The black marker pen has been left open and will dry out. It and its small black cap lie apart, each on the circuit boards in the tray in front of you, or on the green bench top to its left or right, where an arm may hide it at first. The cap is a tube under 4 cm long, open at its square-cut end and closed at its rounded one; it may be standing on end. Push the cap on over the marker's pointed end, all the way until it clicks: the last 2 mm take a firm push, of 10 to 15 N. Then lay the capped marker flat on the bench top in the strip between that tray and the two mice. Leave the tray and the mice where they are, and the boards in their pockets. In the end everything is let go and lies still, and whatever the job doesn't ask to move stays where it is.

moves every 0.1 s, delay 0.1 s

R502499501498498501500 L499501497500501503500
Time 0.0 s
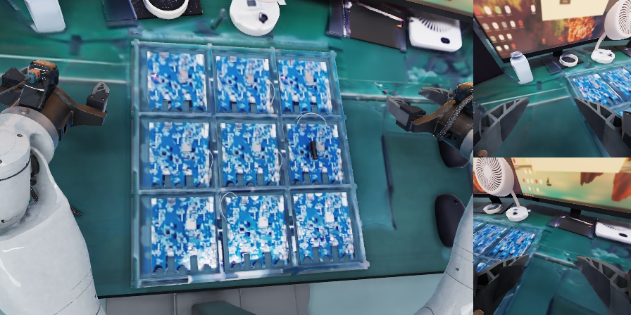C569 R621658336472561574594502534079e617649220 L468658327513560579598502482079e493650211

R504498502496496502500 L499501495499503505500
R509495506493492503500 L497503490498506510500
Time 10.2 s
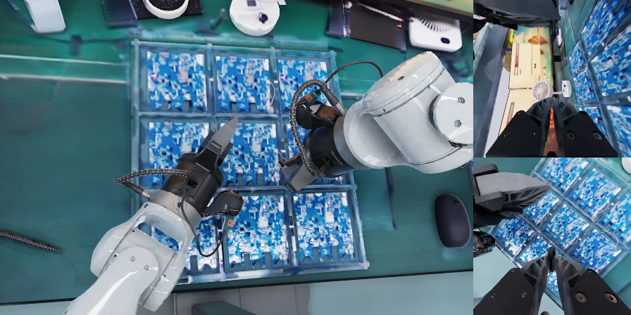C569 R554645290482598504571510570011e642570279 L532645310550513586494599489000e461629185

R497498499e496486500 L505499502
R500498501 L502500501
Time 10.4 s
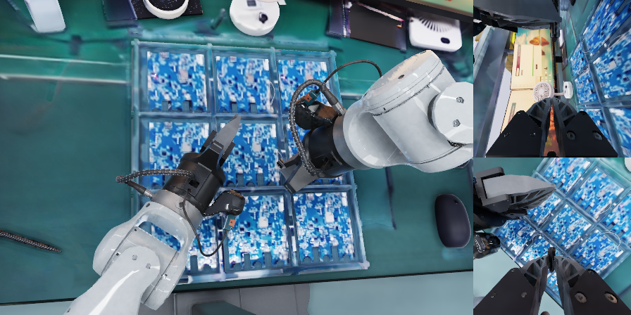C569 R554644290481598503571511570011e642568279 L533644311550511586495599490000e461629185

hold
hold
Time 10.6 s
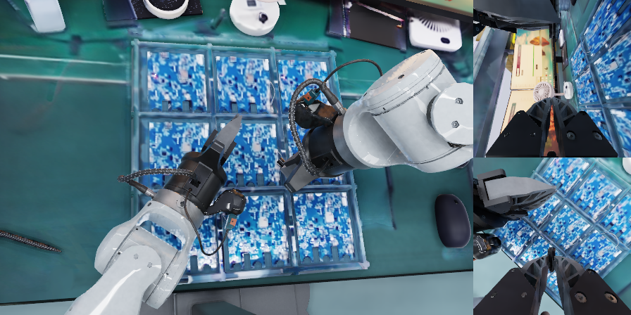C569 R554644290482598504571511570011e642567279 L533644311550511586495599490000e461630185

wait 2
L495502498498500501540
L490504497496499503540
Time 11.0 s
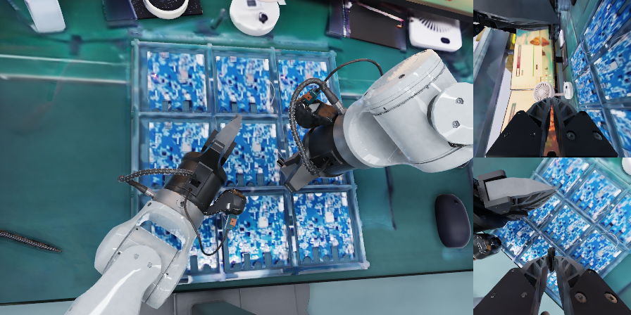C569 R554644290481598504571511570011e642567279 L533645311550512586495599489006e461629185

L480509493491499505540
L472512490487498507540
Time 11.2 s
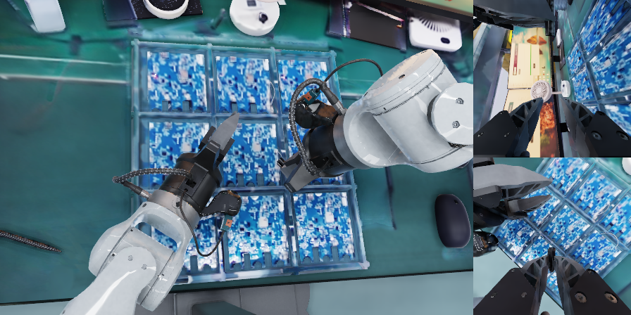C569 R554644290481598504571511570011e642567279 L529647309549519585492598482043e458626184

L468512489486498509535
L468511489486498508520
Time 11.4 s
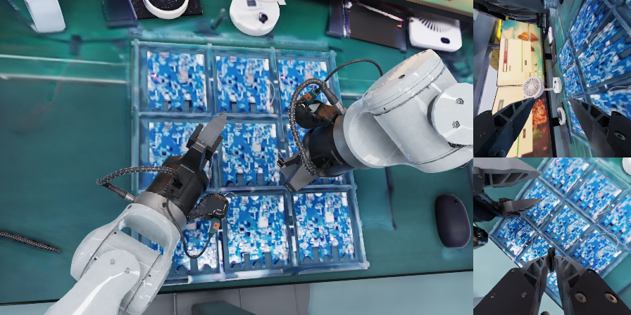C569 R554644290481598504571511570011e642567279 L523650307546531583487595471072e455621183

L478506493492498505507
L478506493492498506500
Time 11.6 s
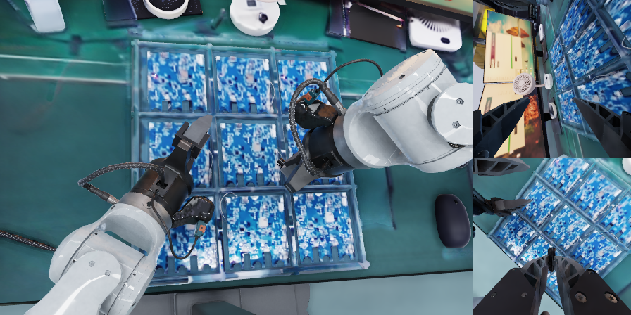C569 R554644290481598504571511570011e642567279 L518651305544538581485592465078e453618182

L472511489487498508500
L478506493492498506500
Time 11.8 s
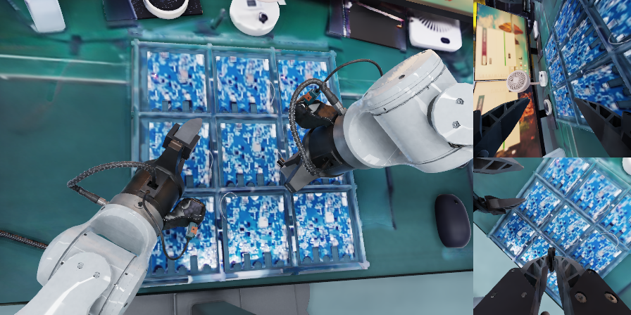C569 R554644290481598504571511570011e642567279 L512654302540549577480587455078e451614181

L478505492492497506500
L472510487488497507500
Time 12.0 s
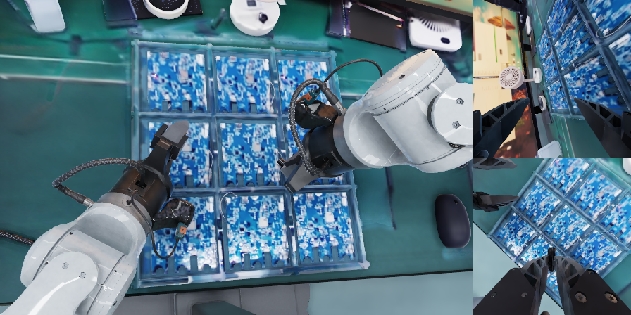C569 R554644290481598504571511570011e642567279 L509655301538553576479585452078e450612180

L478505492492498506500
L477505491492498506500
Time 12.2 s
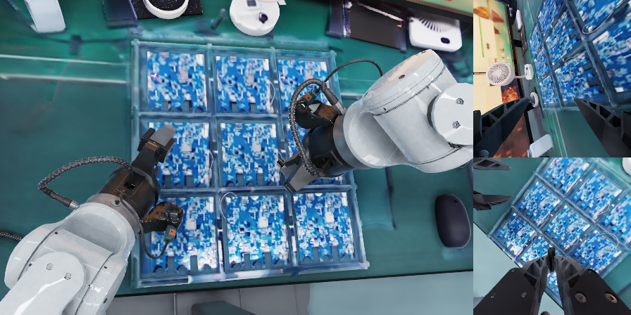C569 R554644290481598504571511570011e642567279 L504657299534560572476580444078e449610179

L472508486488497508500
L477505490492497507500
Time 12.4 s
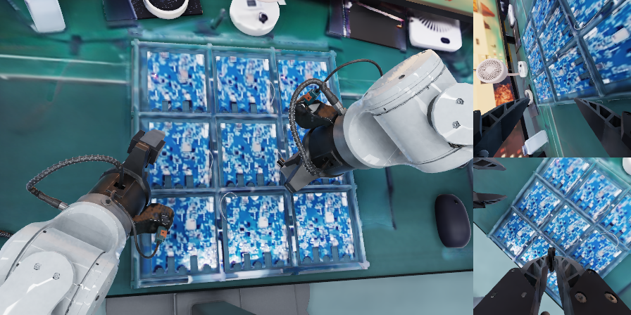C569 R554644290481598504571511570011e642567279 L497659295529570566473572436078e448608179

L478503490492497506500
L472507485489496508500
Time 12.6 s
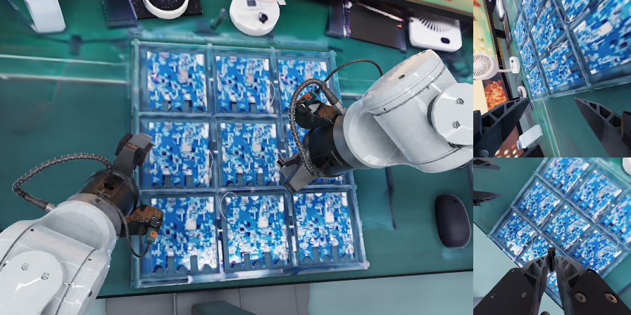C569 R554644290481598504571511570011e642567279 L493660292525574562472567431078e447606178

L477503490492497507500
L479503488492498506500
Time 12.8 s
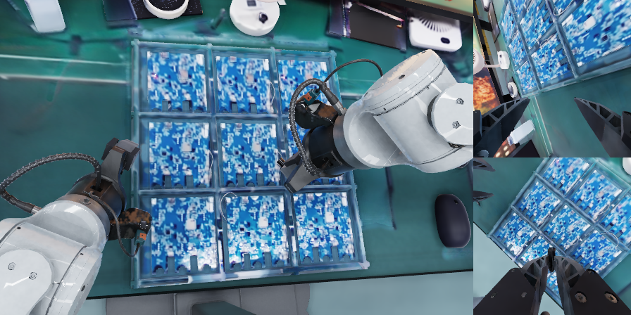C569 R554644290481598504571511570011e642567279 L488661290519580557470560426078e447605178

L473505484490497508500
L478504488492497507500
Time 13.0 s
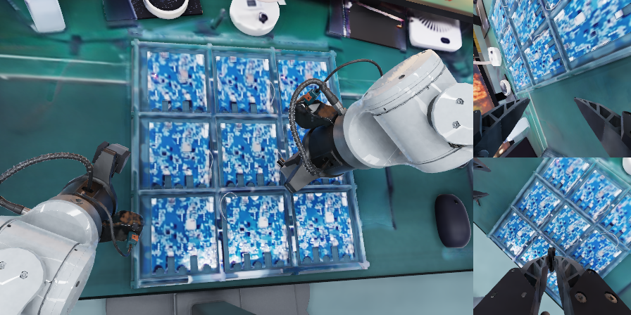C569 R554644290481598504571511570011e642567279 L483663286514585551469553421078e446604178

L478504488492497507500
L472505483489496509500
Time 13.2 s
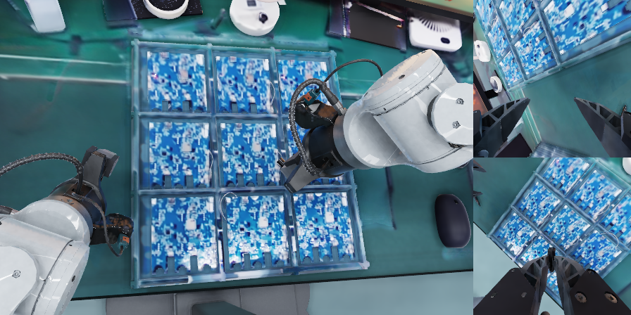C569 R554644290481598504571511570011e642567279 L479663284509588547468547418078e446603179

L477504487492497507500
L478503488492498507500
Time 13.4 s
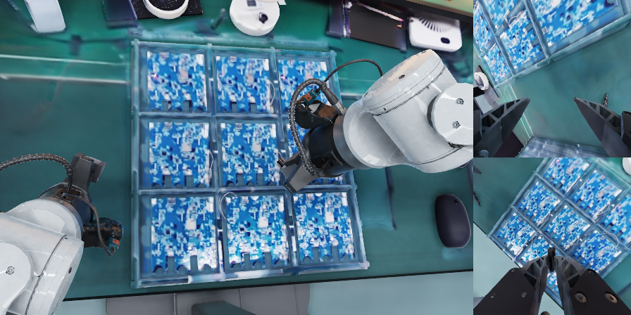C569 R554644290481598504571511570011e642567279 L474664281504591542468541414078e445602179

L472505482489497509500
L478503487492497507500
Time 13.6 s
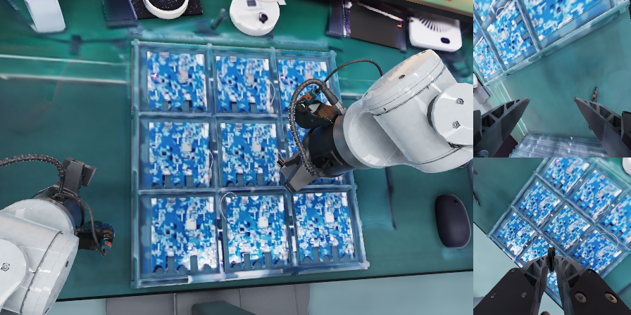C569 R554644290481598504571511570011e642567279 L468665276497594533468530410078e444600180

L478503486492497507500
L475504483491496508500
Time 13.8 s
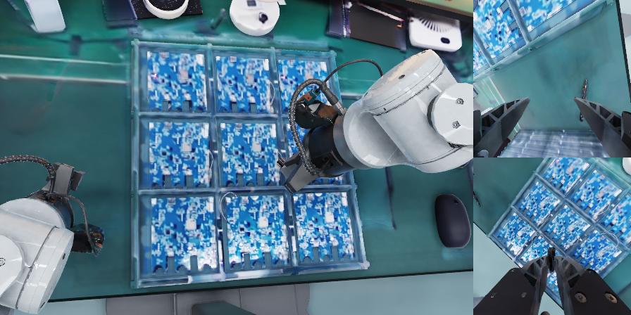C569 R554644290481598504571511570011e642567279 L465666274493595529468525409078e443600181

L478503487492497507500e492483507
L482503489493498506500e491481509
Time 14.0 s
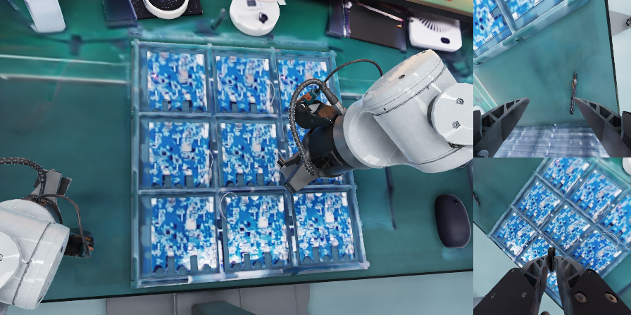C569 R554644290481598504571511570011e642567279 L460667270486597521470516406078e442597182

L483503489494498506500
L486503489494498504500
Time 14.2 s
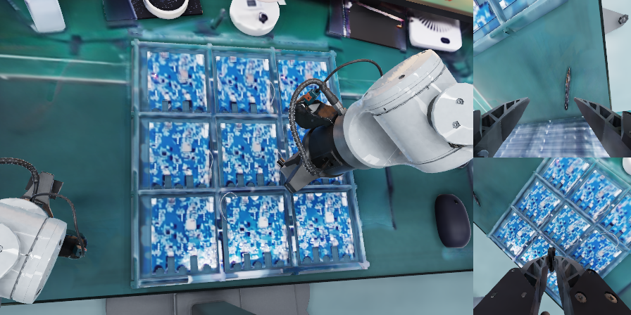C569 R554644290481598504571511570011e642567279 L456667268482597517471511405078e440594184

L489502492496499503500
L491501495497499503500e496489505
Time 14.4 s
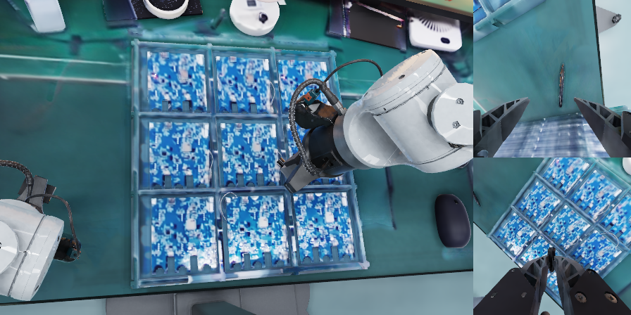C569 R554644290481598504571511570011e642567279 L454668266480597513471507404078e440593184

L494501495497499502500e495488506
L495501496498500502500
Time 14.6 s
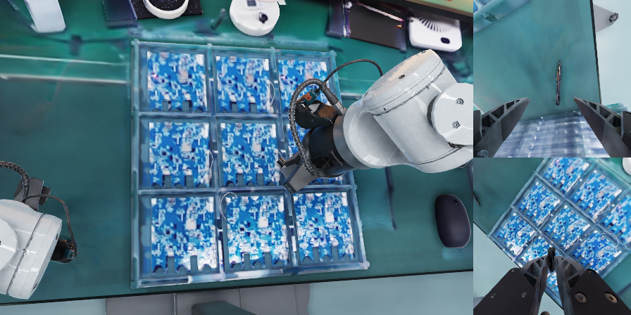C569 R554644290481598504571511570011e642567279 L453668265479597511472505404078e439591185

L495501496498499502500
L495501496498499502500
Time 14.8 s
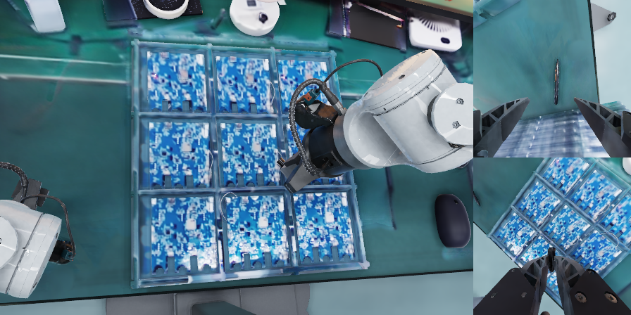C569 R554644290481598504571511570011e642567279 L452668265478597510472504404078e439590185

L495501497498499502500
L495501496498499502500
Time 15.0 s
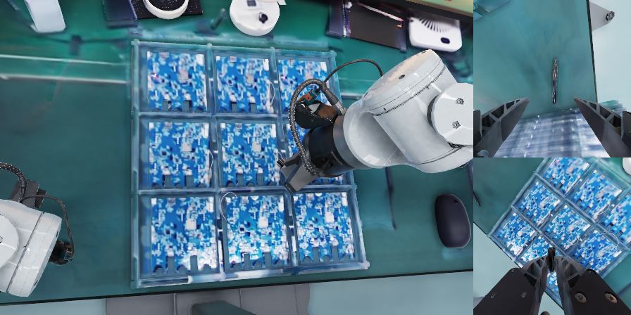C569 R554644290481598504571511570011e642567279 L451668264476597509473502404078e438590186

L496501498
L499501499
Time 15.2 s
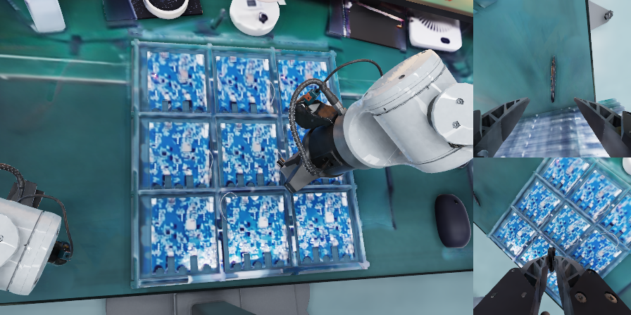C569 R554644290481598504571511570011e642567279 L450668263475597508474501404078e438590186

hold
hold
